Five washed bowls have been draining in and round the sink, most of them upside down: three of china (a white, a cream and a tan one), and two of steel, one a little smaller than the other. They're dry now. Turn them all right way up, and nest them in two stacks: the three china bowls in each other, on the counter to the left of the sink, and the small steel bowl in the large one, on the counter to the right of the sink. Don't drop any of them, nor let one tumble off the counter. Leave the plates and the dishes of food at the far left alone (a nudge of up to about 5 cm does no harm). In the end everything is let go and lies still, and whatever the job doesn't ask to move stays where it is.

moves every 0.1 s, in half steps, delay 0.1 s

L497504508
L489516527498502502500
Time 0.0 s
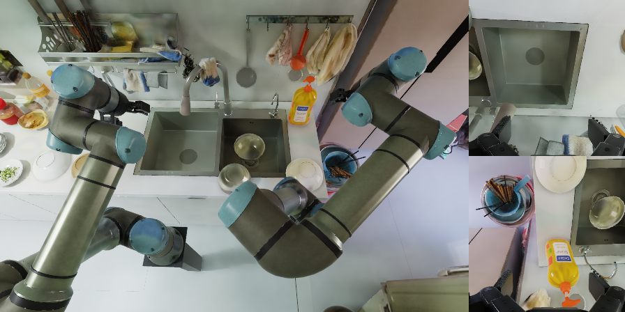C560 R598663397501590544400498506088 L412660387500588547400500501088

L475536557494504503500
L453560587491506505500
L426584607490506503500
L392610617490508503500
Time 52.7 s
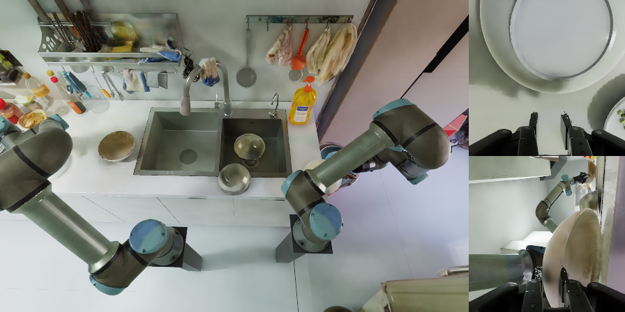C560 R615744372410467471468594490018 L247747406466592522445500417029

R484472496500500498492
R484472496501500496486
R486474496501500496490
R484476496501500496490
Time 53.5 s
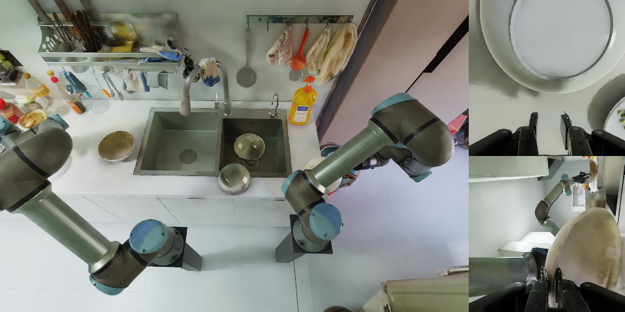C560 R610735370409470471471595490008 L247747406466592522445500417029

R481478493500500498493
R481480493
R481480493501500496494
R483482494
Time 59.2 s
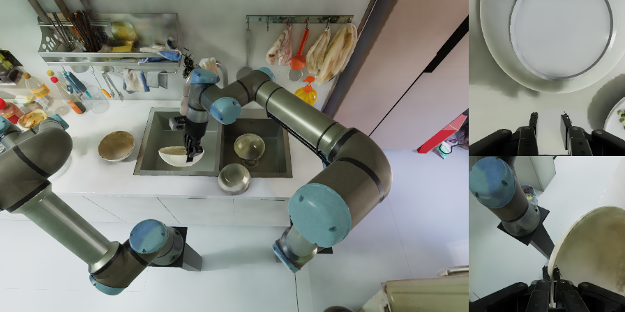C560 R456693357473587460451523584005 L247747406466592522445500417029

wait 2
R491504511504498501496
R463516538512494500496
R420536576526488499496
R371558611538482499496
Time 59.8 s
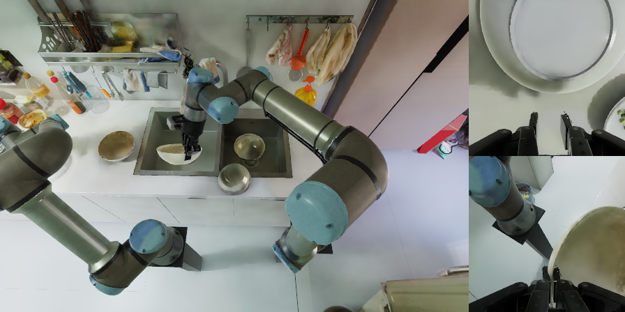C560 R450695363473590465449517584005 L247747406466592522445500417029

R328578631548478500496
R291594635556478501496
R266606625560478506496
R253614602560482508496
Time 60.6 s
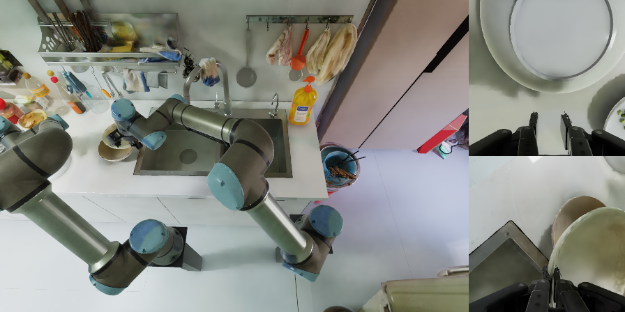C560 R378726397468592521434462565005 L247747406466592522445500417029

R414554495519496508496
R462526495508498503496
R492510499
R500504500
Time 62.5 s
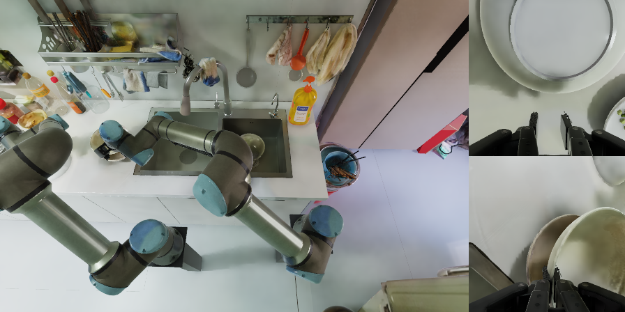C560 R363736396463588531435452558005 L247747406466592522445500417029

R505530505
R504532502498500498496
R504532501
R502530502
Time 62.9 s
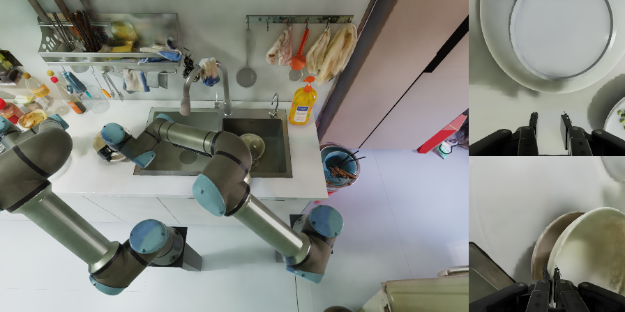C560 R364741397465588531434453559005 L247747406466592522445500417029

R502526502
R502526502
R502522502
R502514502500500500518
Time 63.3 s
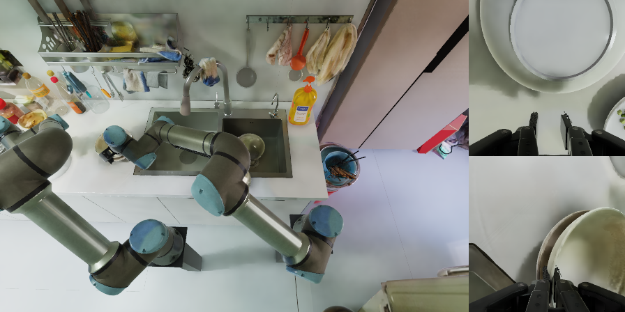C560 R364745397465588531434453559005 L247747406466592522445500417029

R502508502500500500518
R502504502500500500518
R502502502500500500507
R502504502
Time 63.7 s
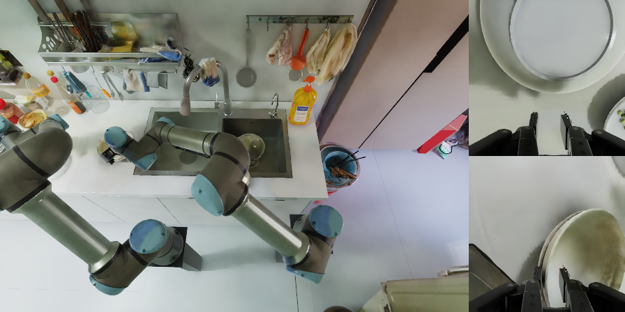C560 R364745397464588531434453559023 L247747406466592522445500417029

R502504502
R502504500
hold
hold
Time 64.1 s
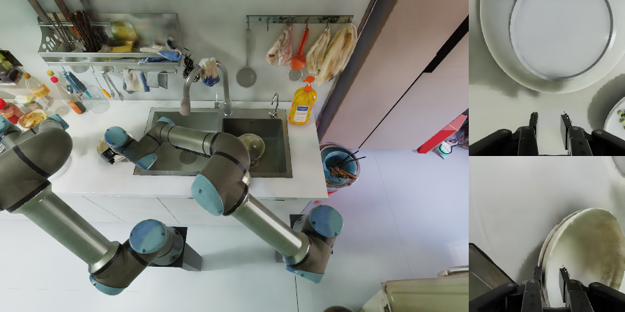C560 R364746397465588531434453559023 L247747406466592522445500417029

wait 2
R504492497
R509482493
R511472491
R509464491
R505466491503500508506
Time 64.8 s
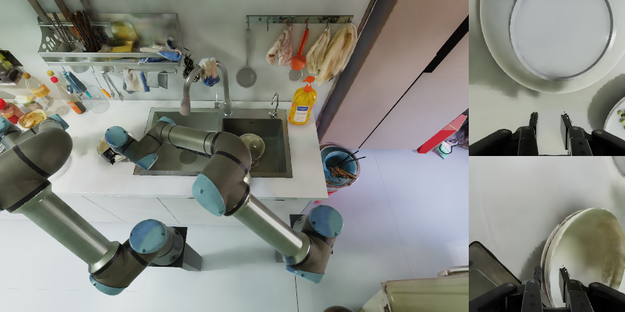C560 R366744396465588531434453559023 L247747406466592522445500417029

R503466490508498517506
R499470492513498526510
R497474494515498528500
R496484498510498519500
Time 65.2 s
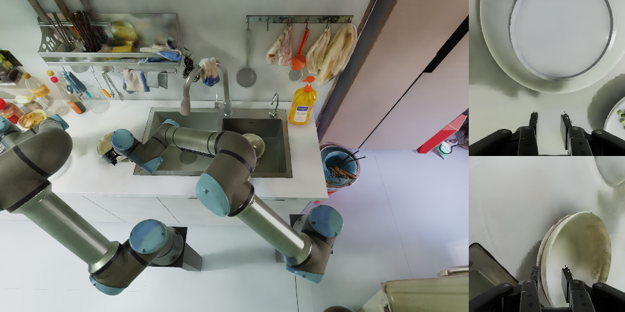C560 R366740395456583535439444556031 L247747406466592522445500417029

R496488498503498508500
R498492500
R500492500
R500490502
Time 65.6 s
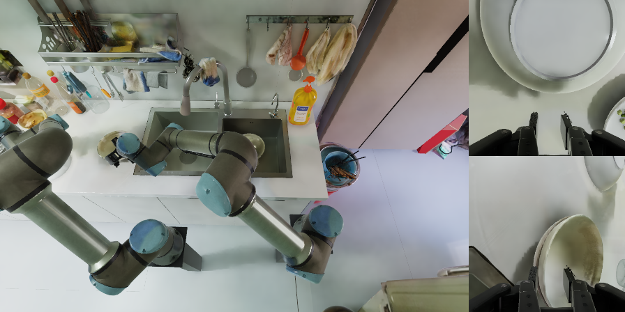C560 R366739394451579536442439554033 L247747406466592522445500417029

R500490502
R500492500
R500496500
hold
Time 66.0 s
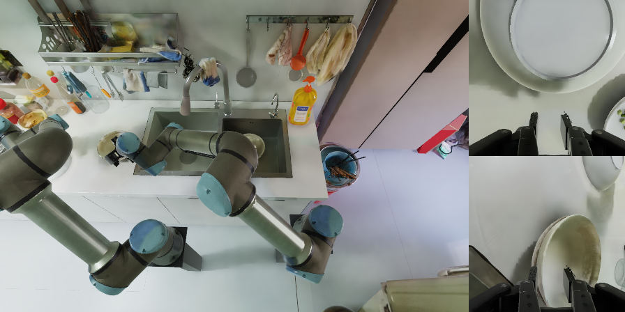C560 R366738395450579536442439554033 L247747406466592522445500417029

hold
hold
R517496508
R563480526497500494500
R633460549492500487500
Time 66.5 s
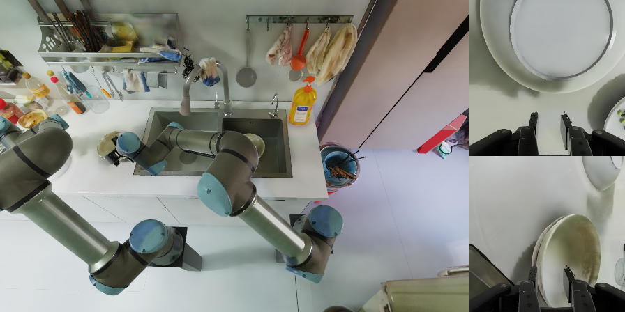C560 R368737395451579536442439554033 L247747406466592522445500417029

R698446558486500482500
R746444550482500482500
R769450522478500483500
R765462494478500485500
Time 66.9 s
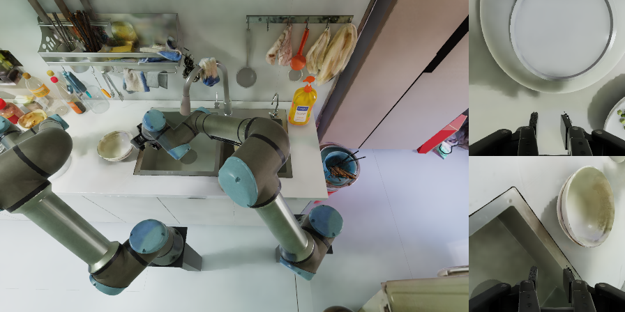C560 R410728404461588527435453560033 L247747406466592522445500417029

R738476468479500489500
R687488459483500492500
R619496465488500496500
R553500483494500497500
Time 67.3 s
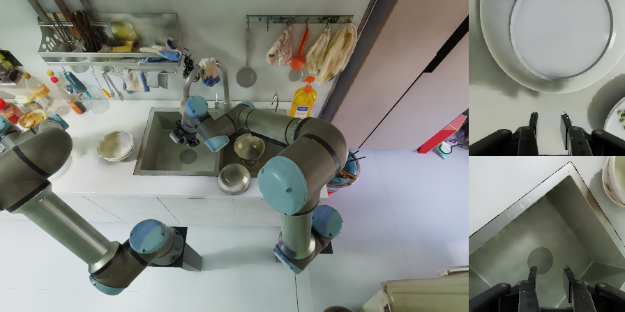C560 R446724398466593517433464565033 L247747406466592522445500417029

R513502496
hold
hold
hold
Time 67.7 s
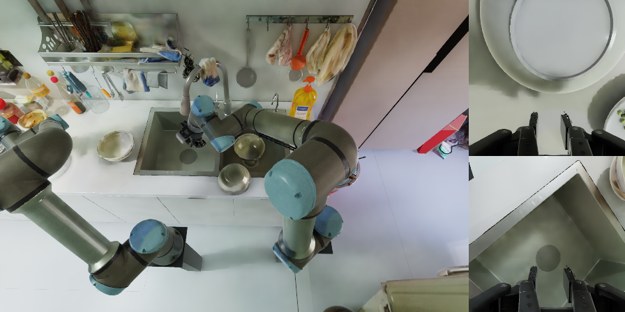C560 R448724398466593516433464565033 L247747406466592522445500417029

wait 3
R513512510
R550546539500504498500
R605592576502508496500
R663634599503510494500
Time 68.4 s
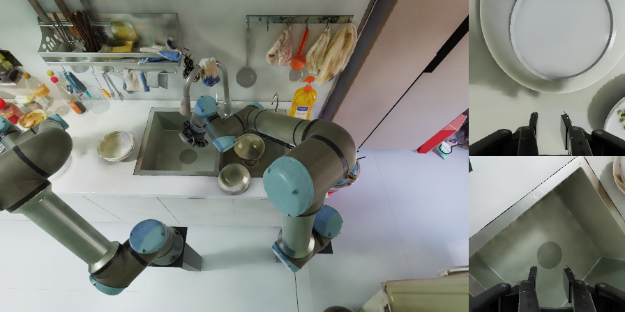C560 R452729402467593517433465566033 L247747406466592522445500417029

R707658599505512493500
R740668579503512490500
R754662549503514490500
R750644514501514490500
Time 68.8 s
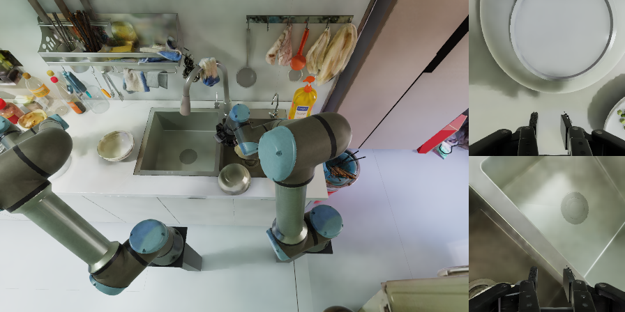C560 R495760419474594522437466570033 L247747406466592522445500417029

R726620483501514492500
R686594463501512492500
R638566459501508496500
R585538468
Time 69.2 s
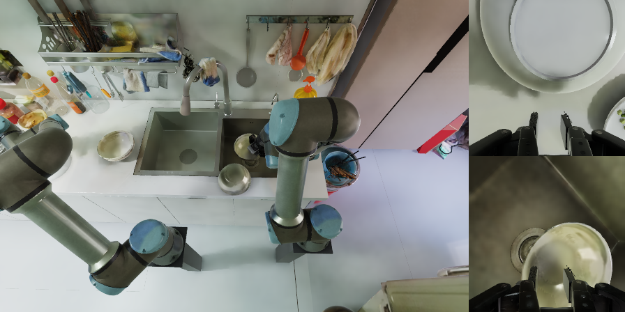C560 R530779414480595524441469574033 L247747406466592522445500417029

R538516485
R509504495
hold
hold
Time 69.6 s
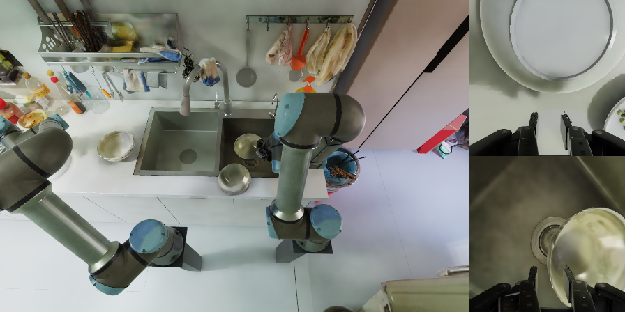C560 R535781412480595524441469574033 L247747406466592522445500417029

hold
R498508502
R494518503
R491524505500502498500
R491522505
R496514503
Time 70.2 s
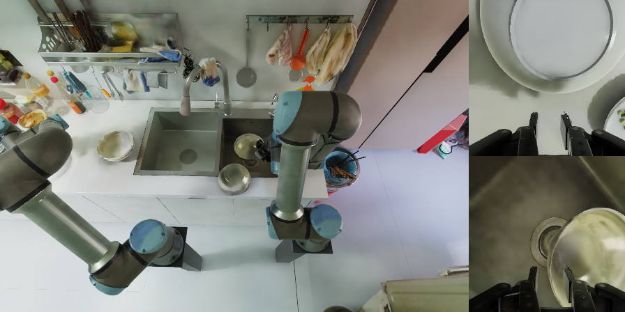C560 R534783413481595524441469575033 L247747406466592522445500417029

R498514504
R498514504
R495516505
R498510504
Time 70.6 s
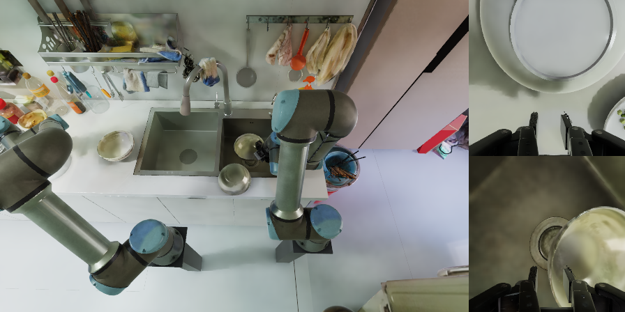C560 R534786413481595524442469575033 L247747406466592522445500417029

R498508504
R498510504
R498512504
R498510504
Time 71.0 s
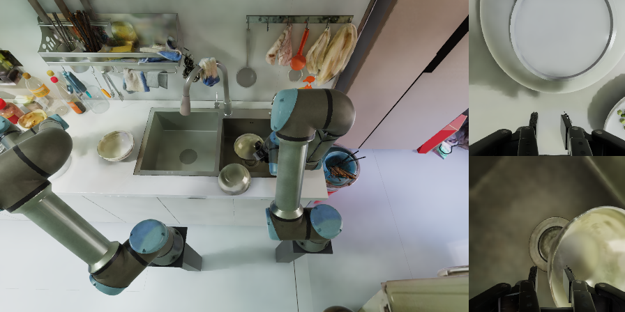C560 R533788414481595524442469575033 L247747406466592522445500417029

R499508504
R499508504
R500508502
R498506502
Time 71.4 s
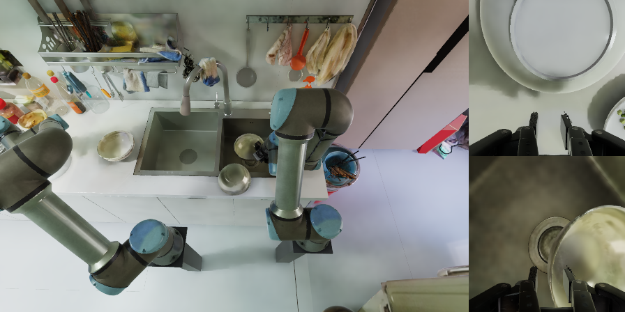C560 R533790414481595524442469575033 L247747406466592522445500417029

R498506502
R498506504
R499506504
R499504504
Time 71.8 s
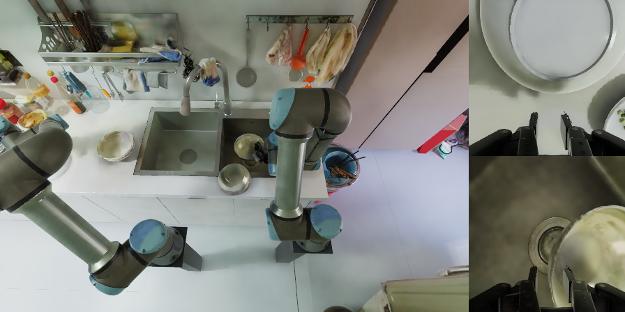C560 R532791415481595524442469575033 L247747406466592522445500417029

R500504502
R500504502
R500504502
R500504502
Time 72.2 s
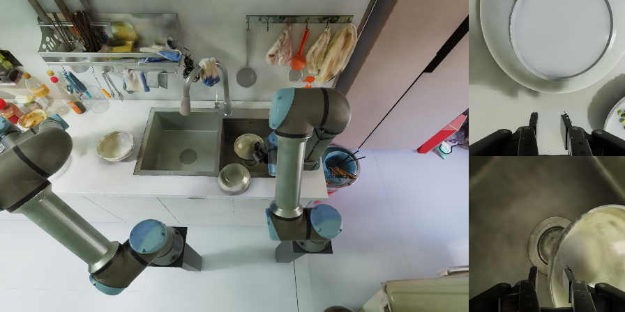C560 R532792415481595524442469575033 L247747406466592522445500417029

R500506502
R498506502
R498506504
R498502502
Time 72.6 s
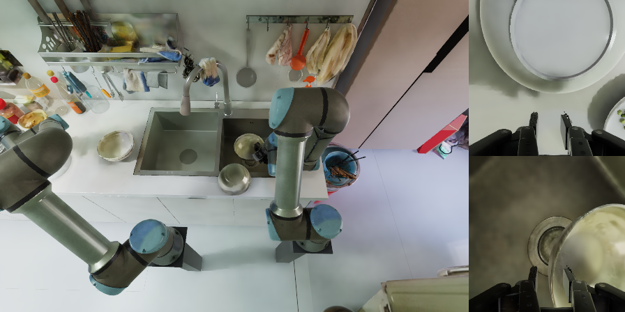C560 R532793415481595524442469575033 L247747406466592522445500417029

R500502502
hold
hold
hold
R500500500500500500468
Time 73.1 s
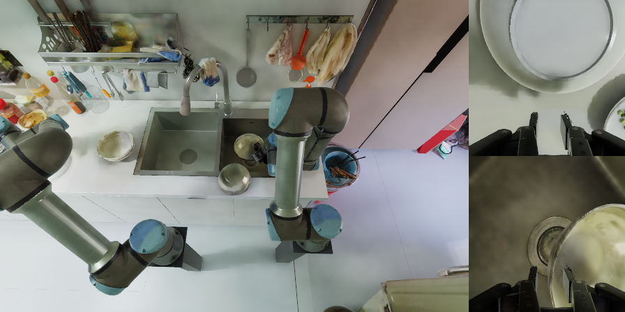C560 R532793415481595524442469575033 L247747406466592522445500417029

R500500500500500500468
R500500500500500500468
R500500500500500500484
R500500500500500500493
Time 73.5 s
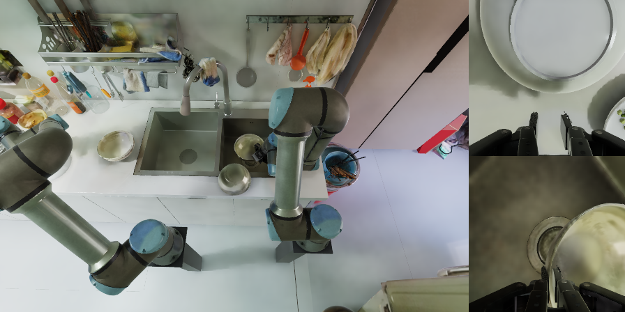C560 R532793415481595525442469575007 L247747406466592522445500417029

R500500500500500500493
R500500500500500500493
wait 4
R500490502502502498493
R500480502
R498472504507510493493
R496472503511514489493
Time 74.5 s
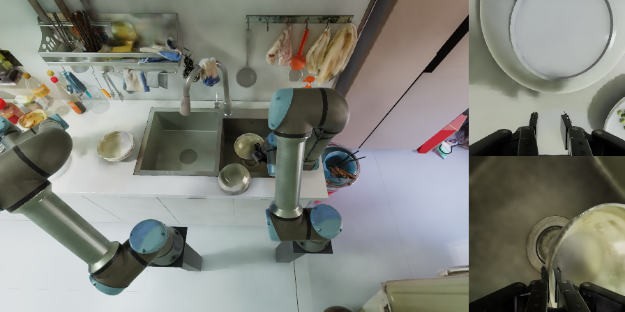C560 R532791415483595526442469575007 L247747406466592522445500417029

R496482503509512491493
R498492502504504497493
hold
hold
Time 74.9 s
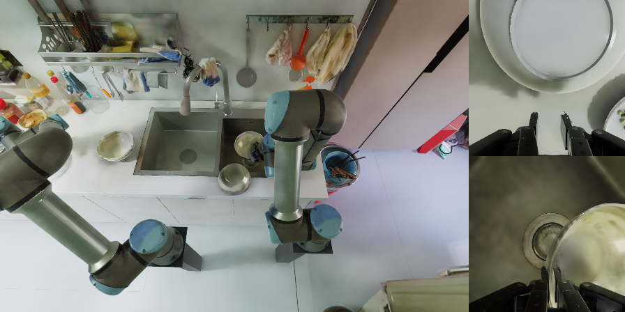C560 R531789416488595530445468577007 L247747406466592522445500417029

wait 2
R502492500500502500493
R504470497498510500493
R507438489496522499493
R511408479494534499493
R513388465494544499493
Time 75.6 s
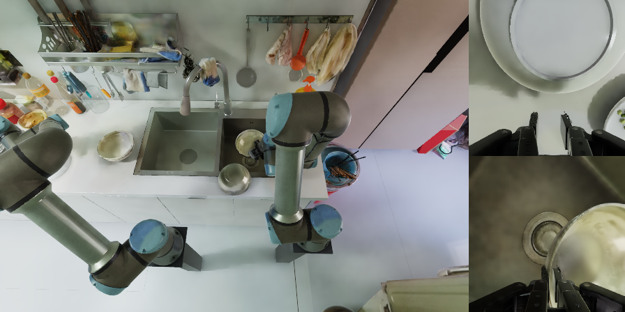C560 R532780414492595529454470584007 L247747406466592522445500417029

R517374450494550499493
R521368434496554498493
R524372420499554496493
R527382413501552496493
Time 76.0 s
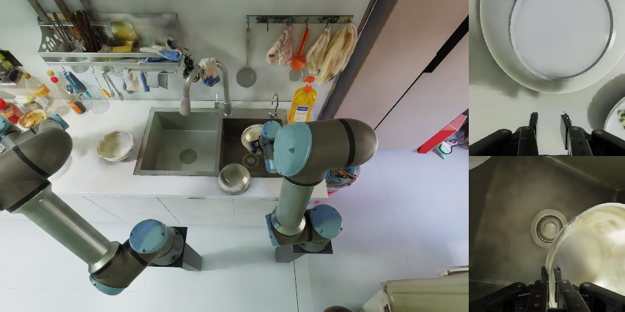C560 R535760405501596528479473594007 L247747406466592522445500417029

R528398411502548496493
R527418417502540498493
R523440432502532498493
R516464456502520498493
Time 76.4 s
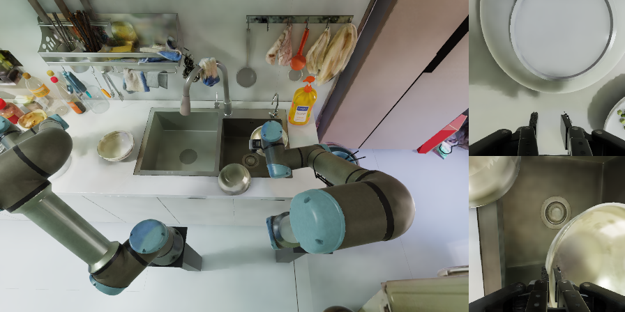C560 R540743390510596527506472596007 L247747406466592522445500417029

R507484481500510498493
R501496492
R500500498
hold
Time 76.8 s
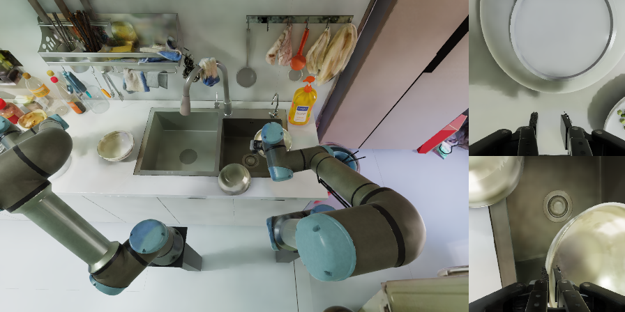C560 R542739386513596526512472595007 L247747406466592522445500417029

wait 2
R523498493502512500493
R574494471507544505493
R633494440513582508493
R658502415517608508493
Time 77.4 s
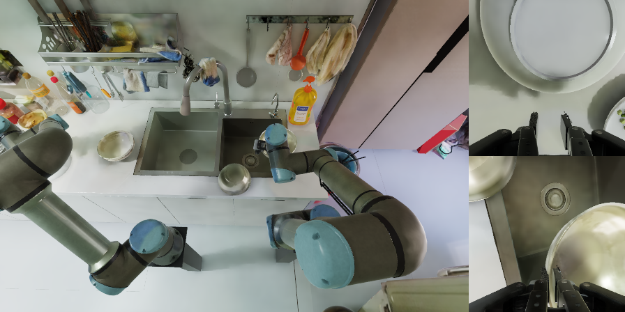C560 R552739382516595526534469589007 L247747406466592522445500417029

R641514409517606506493
R593518431512576504493
R543510465506536503493
R511504491502510500493
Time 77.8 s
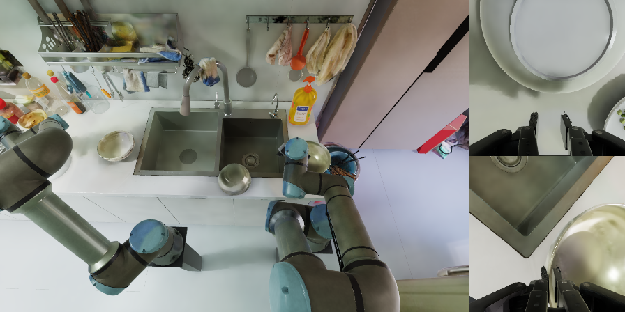C560 R572741369527594523573465558007 L247747406466592522445500417029

hold
hold
hold
hold
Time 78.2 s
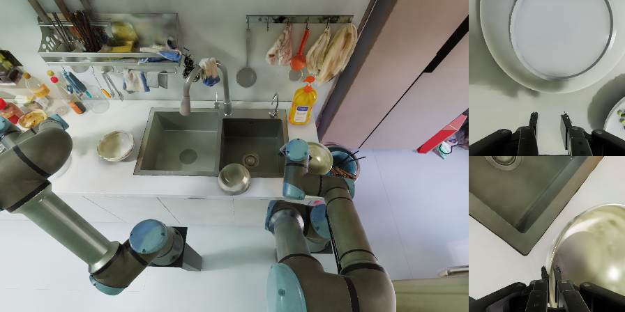C560 R572741369527593523574464557007 L247747406466592522445500417029

R500510498496500501493
R502520496494500503493
R502526496494500503493
R502524498
R500520500
